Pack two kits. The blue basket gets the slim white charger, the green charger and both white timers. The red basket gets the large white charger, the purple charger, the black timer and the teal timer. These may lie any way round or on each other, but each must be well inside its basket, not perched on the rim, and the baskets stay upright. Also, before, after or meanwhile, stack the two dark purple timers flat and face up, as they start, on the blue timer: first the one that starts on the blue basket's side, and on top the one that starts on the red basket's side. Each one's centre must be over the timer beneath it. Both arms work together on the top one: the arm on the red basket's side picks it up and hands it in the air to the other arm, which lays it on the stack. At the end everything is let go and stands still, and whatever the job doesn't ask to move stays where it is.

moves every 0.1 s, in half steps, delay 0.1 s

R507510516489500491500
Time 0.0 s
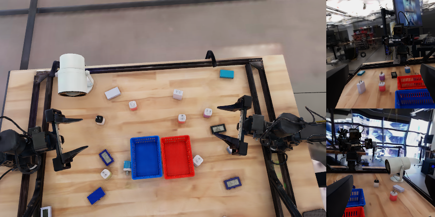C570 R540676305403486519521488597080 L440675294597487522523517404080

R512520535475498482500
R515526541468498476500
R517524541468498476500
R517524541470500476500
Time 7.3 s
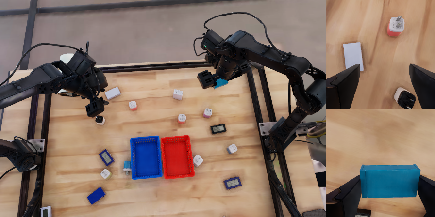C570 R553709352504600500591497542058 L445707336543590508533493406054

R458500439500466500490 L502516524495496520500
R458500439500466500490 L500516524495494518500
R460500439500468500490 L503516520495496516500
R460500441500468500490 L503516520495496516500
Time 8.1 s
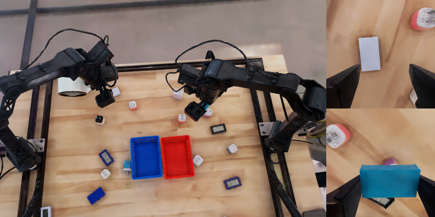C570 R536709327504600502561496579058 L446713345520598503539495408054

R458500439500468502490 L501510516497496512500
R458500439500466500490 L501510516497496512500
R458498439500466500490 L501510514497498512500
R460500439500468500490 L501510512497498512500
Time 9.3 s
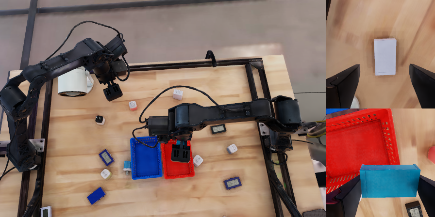C570 R515710297502600503508497600058 L447717351503600499543498410054

R485502477500488500490
R489506483500490500490 L502502502
R489508483500490500490 L500502502
R487508483500490500490 L500502502
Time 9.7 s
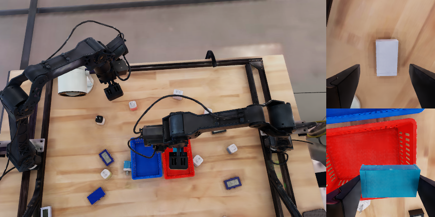C570 R512711292502600503499497600058 L447718352501600499544498410054

R489506487500492500490 L500502502500498502500
R493506489500494500490
R495504490500494500490
R495504490 L500500502
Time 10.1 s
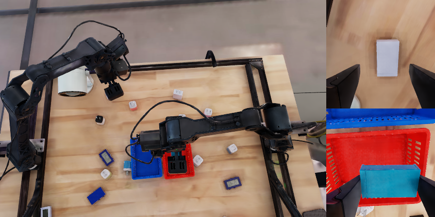C570 R510713289502600503493497600058 L447718352501600499545499411054

R493504489500494502490
R495504492
R494504494500496500490 L500502500
R496502496
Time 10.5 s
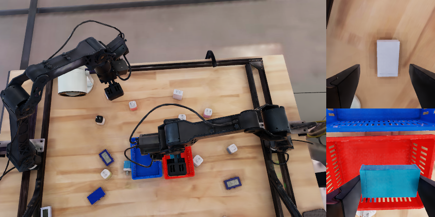C570 R509713287502600503490497599058 L447718352500600499545499411054

hold
hold
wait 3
R498514496 L504516498
R494528494 L508530497
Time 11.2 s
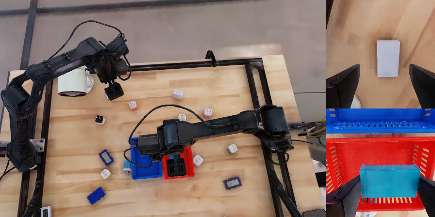C570 R508714287502600503489497599058 L447719352500600499545499411054

R492544493 L508544495
R490552493 L506546494
R494548494500498500490 L504540496500498502500
R498540498 L502534496
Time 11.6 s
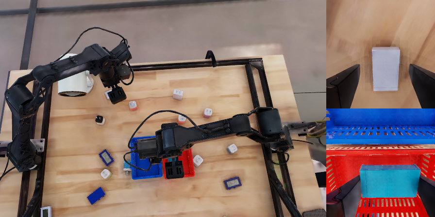C570 R507723286502600503489497599058 L448727351500600499545499411054

R500528498 L500524500
R500524500 L500518500
R500516500 L498508500498500500460
R500514500 L500504500498500500460
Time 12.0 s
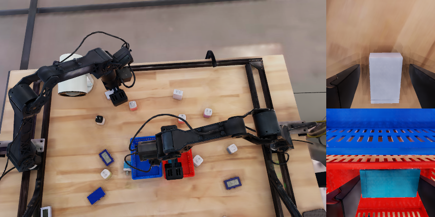C570 R507728286502600503488497599058 L448731351499600499546499411042

R502508500500500498514 L500502500500500500460
R502502500500500498510 L500500500500500500468
R500500500500500500509 L498500498500500500468
L500500498500500500468
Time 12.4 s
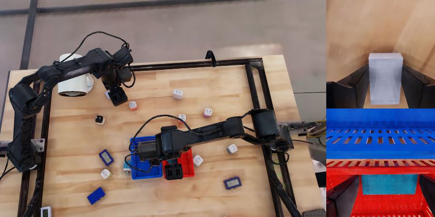C570 R507729286502600503488497599067 L448731351499600498546499411033

hold
hold
L500486500
L500472500
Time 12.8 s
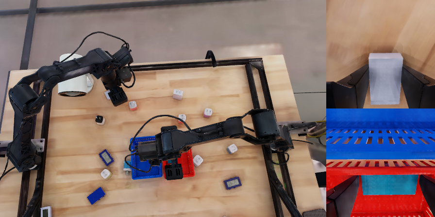C570 R507729286502600503488497599067 L448731351499600499546499411033

R502484500 L504450496500502498490
R500468500 L507438492500504500490
R498448500 L513434481502508500490
R504436502 L516440469502510500490
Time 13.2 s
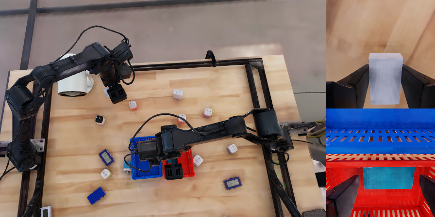C570 R507724286502600503488497599067 L449720349499600498544499410033

R519440511 L523450457500510498490
R533446520500498500500 L527460450500508500490
R544466527500496500487 L532472446500508500490
R552478530500496500487 L534480440500510500490
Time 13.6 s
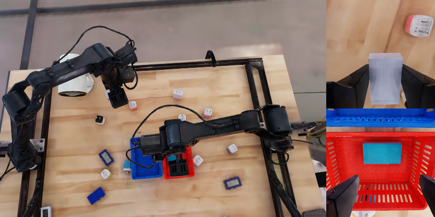C570 R513712289502600503487497599063 L455712340499600498537499407033

R556492532500496500491 L534490438500510500490
R554496532 L534494438500510500490
R554500530 L534498438500508500490
R554500530500498500500 L534500438500510500490
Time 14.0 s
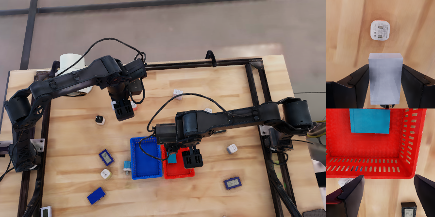C570 R522711294502600503485497599055 L461710329499600499531499405033

R552500530 L534500438500510500490
R550500529500496500500 L534498438500510500490
R550500527 L534498438500508500490
R550500527 L534498438500508500490
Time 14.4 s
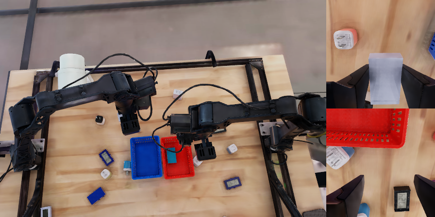C570 R532711300501600503484498599055 L468710317499600499524499403033

R548504527500498500500 L536500438500510500490
R548506527 L536500438500510500490
R546508527500496500500 L534500438500508500490
R544512525 L534500438500508500490
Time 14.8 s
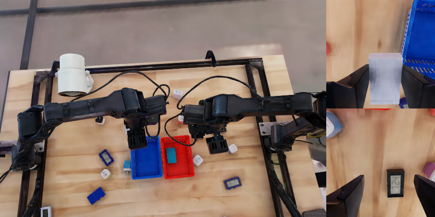C570 R543712306501600502482498598055 L475710303498600499517499401033

R527508516 L521500461
R521510511 L518502469500504498490
R521510511 L520504467500506500490
R525514514500498498500 L523504461500506500490
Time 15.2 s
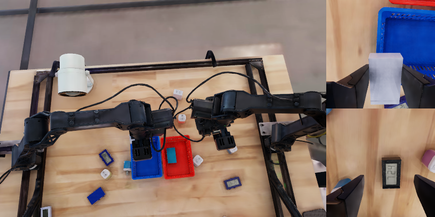C570 R549714309501600502481498598055 L480711295499600499513499401033

R513508509 L512502477
R510510507 L509506487500502500490
R510510505 L511508485
R510510505 L509508481500504500490
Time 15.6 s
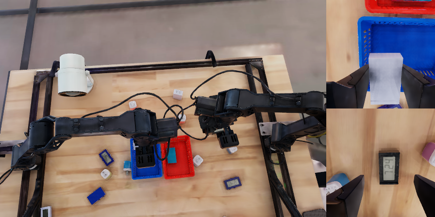C570 R551715310502600502480499598055 L482712291498600499511499401033

R506508504 L507506486
R506508502 L507504490
R504506502 L507504492
R504504502 L507504490
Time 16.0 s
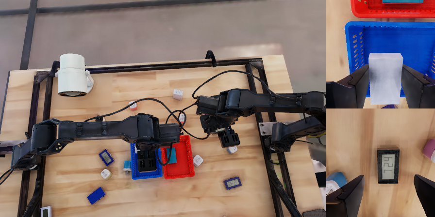C570 R552717311502600502480499598055 L483713288498600499509499400033

R504506502 L505504490500502500490
R506506502 L505504490
R504504502500498500500 L504502494
L502502496
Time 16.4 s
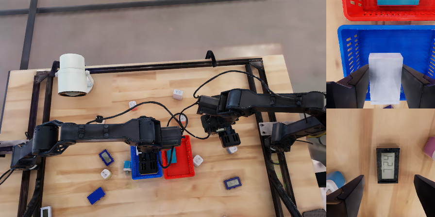C570 R553718311502600502480499598055 L484714287498600499508499400033

hold
hold
hold
R502516502 L502512500
R504530502 L504530500
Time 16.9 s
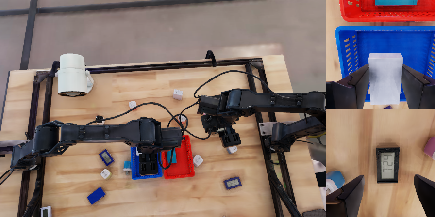C570 R553718311501600502479499598055 L484715287498600499508499400033

R504540500 L504548502
R504544502 L504556502
R502538502 L502548500
R502532500500498500500 L500540500
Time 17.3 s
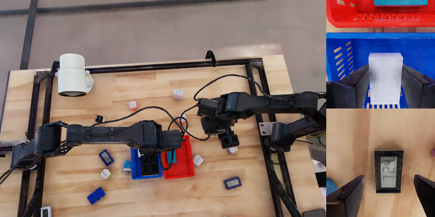C570 R554726312501600502480499598055 L485724287498600499508499400033

R500522500 L502528500
R502518500 L500524500
R500508500500498500460 L500518498
R500504500500500500460 L500516500
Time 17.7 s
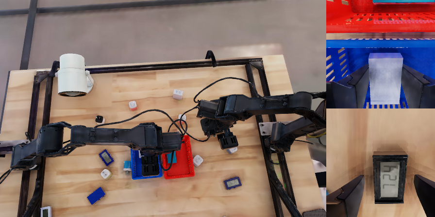C570 R554730312501600502479498598043 L485730287498600499508499400033

R500502500500500500460 L500506500502502500514
R500500500500500500468 L498502502500502500510
R500502500500500500468 L500500502500500500509
R500502500500500500468
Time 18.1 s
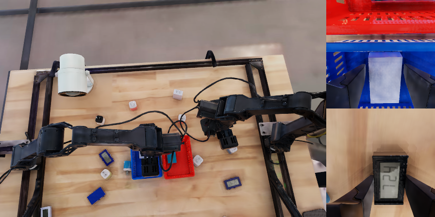C570 R554730312501600502479498598033 L485731287498600499508499400042

hold
hold
R500488500
R500474500
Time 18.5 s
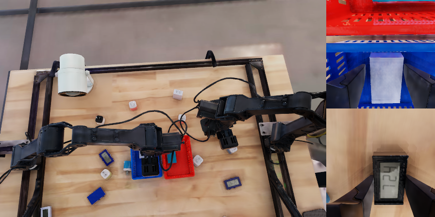C570 R554730312501600502479498598033 L485731287498600499508499400042

R492454499 L500482500
R494442496 L498466500
R481438491500502500490 L492448497500512498500
R473440486 L484438499500524500500
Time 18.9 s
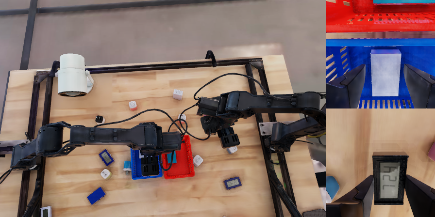C570 R553721311501600502479498598033 L485726287498600499507499400042

R461450481500504500490 L468440498500536500500
R453460477 L456446497500538500500
R444474472500504500490 L444466494500538500514
R442482470 L440474492500538500514
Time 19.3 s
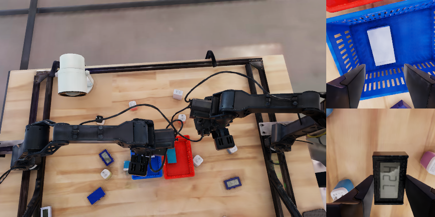C570 R545712308502600502481498598033 L478715286498600499484499401045

R438492470502504502490 L434486494500538500508
R440498470 L434492494500538500500
R440504470500504500490 L436500494500538500500
R438504470 L436502494500536500500
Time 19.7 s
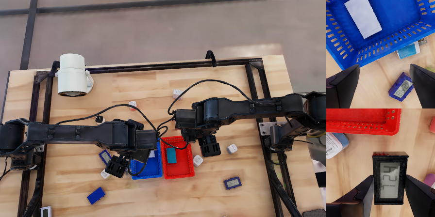C570 R533711301501600502483498598033 L465712285498600499459498409056

R438502470500504500490 L436506494500534500500
R438504470 L440508494500534500500
R444506470500504500490 L446514494500532500500
R452502475 L456514495500528500500
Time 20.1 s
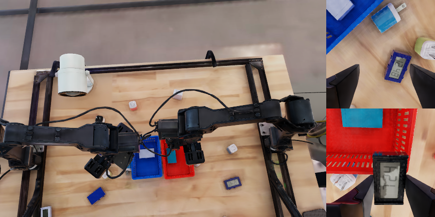C570 R521712296502600503485498599033 L453713284498600499439498421056

R463502480 L466514498500522500500
R479500489 L480506499500512500500
R483502491 L486508499500510500500
R481502491500502500490 L488512497500510498500
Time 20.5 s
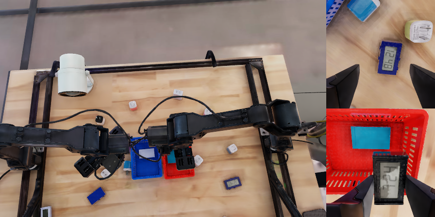C570 R515713293502600503486497599033 L447715283498600499429498430056

R481500491 L488514499500508500500
R484500493 L490510499502508500500
R486500493 L492508499500506500500
R488500495 L492508501500506500500
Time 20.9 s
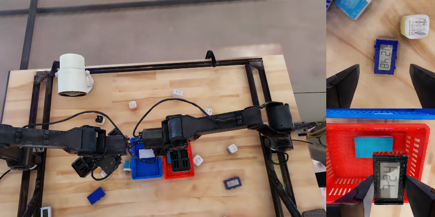C570 R511713291502600503487497599033 L445717283498600499425498434056

R488502495 L494506500
R490502495 L494506498500506500500
R490500495 L494506500500506500500
R492498495 L494506500
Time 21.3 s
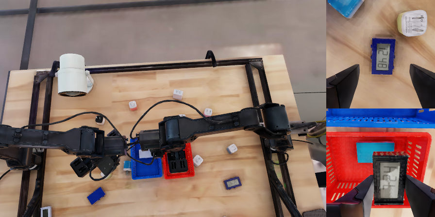C570 R509713290502600503487497599033 L443719283498600499422498437056

R496500498 L496502500
R500500498
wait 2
R498516500500502502490 L500514504
R498534502 L500528506500502500500
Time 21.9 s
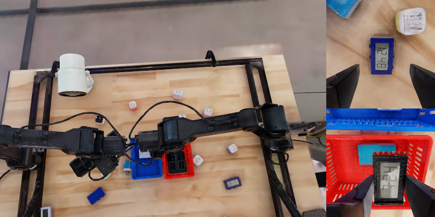C570 R509714290502600503488497599033 L443720283499600499422498437056

R500544500 L500542506500504500500
R500544500 L500544504
R502536500 L498538502
R502528500 L498530500500502500500
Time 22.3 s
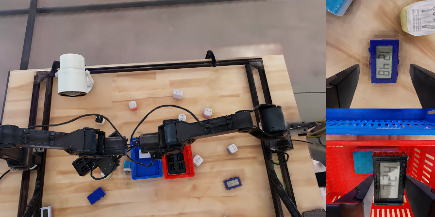C570 R509722290502600503488497599033 L443727284499600499421498439056

R500518500 L498524500
R500514500 L500518500
R500508500500502498514 L500510500500500500460
R500502500500500500510 L498506500500500500460
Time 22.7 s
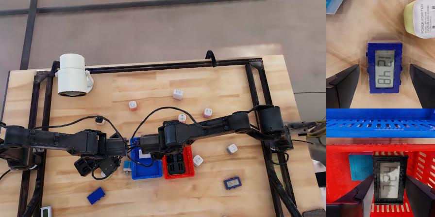C570 R509725290502600503488497599033 L443731284499600499421499439043

R500498500500500500509 L498502500500500502460
L500500500500500500468
L500500500500500500468
L498502500500500500468
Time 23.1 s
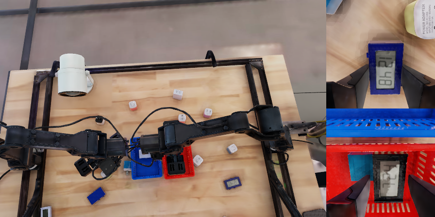C570 R509725290502600503489497599041 L443731284499600499421499439033

hold
hold
R500484498 L500488500
R500470500 L500474500
R510456495497498508500 L502456500
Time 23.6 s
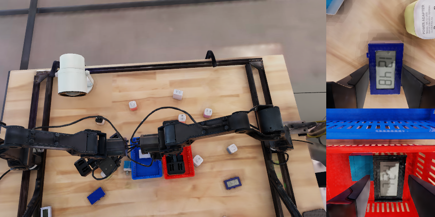C570 R508723290501600503489497599041 L443729284499600499421499439033

R527450490497498512500 L500446500
R541456481495496516500 L500442494500498500490
R552466477495496516500 L499444490500496500490
R558478474495496516515 L493452478500494500490
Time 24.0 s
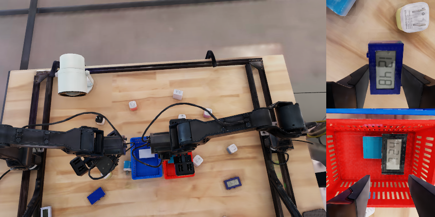C570 R516714287492600500486499599041 L442719283499600499421498439033

R560486474497496516515 L490458469500492500490
R562494472497496516509 L487472461500492500490
R562496472497496516500 L487482459500492498490
R562500474497496516500 L487492459500492498490
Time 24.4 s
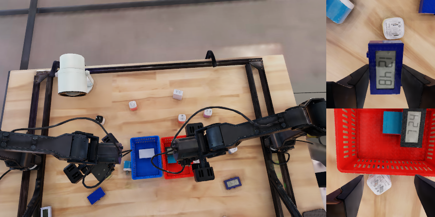C570 R526711282482598498484499599055 L440713277499600499424498435033

R562500474497496518500 L487496459500494500490
R562502472497494518500 L488500463500494500490
R562502472497494518500 L488500465500494500490
R564502474497496516500 L488502467500494500490
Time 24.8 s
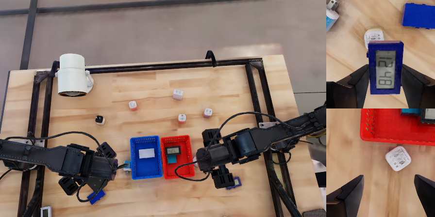C570 R540711276468595494480499598055 L437712268498600499427498431033

R562502474497496516500 L490502469500494500490
R562502474497496516500 L492504473
R564504474497496516500 L492506475500496498490
R562506474497496518500 L491508477
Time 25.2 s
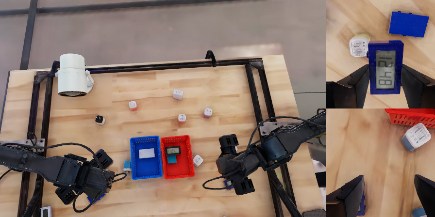C570 R551711271459591491477499597055 L436713263498600499429498429033

R562508474497496518500 L493506480500496500490
R537504484499498510500 L497504490
R531508486499498508500 L499504492
R533510486499498510500 L498504494500498498490
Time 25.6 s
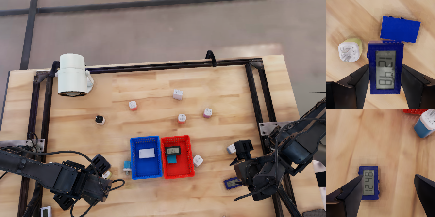C570 R561712266450586489474498597055 L435714260498600500430498428033

R537514486499498510500 L499506492
R521506491498500506500 L498504496
R516510495500500506500 L498502496
R514514495500500506500
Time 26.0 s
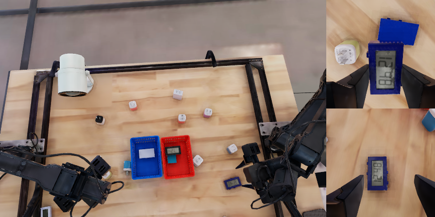C570 R566714264445583488474497597055 L434715259499600499431499428033

R514516495 L498502498500498500490
R510512497500498504500
R508510497 L500502498
R508508499
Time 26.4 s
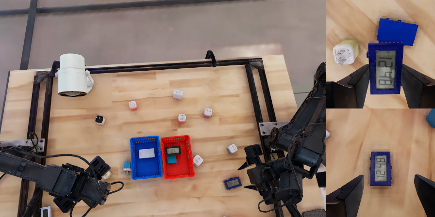C570 R568716263442581487473496596055 L434715258499600499432499427033

R508508497500500502500
R508510499 L500500498
R506510498500500504500
R504506498
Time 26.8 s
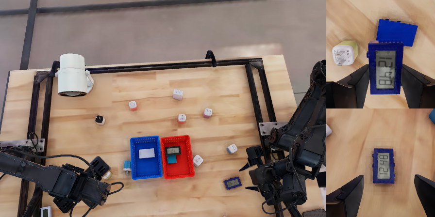C570 R570717263441580487473496596055 L434715258499600499432499427033

R504504500
hold
hold
hold
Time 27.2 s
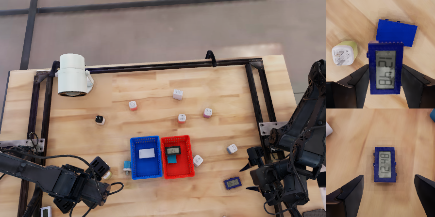C570 R570718262440579486473496596055 L434716258499600499432499427033

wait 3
R496514498 L505512482
R492528493 L510522467
R490538493 L511532459
R490542493 L511538461
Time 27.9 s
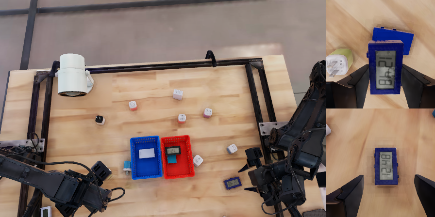C570 R569722262440579487474496596055 L435719253499600500432499427033

R490536495 L508536474
R490528495 L503532488
R494522498 L500524496
R494516498 L498518500
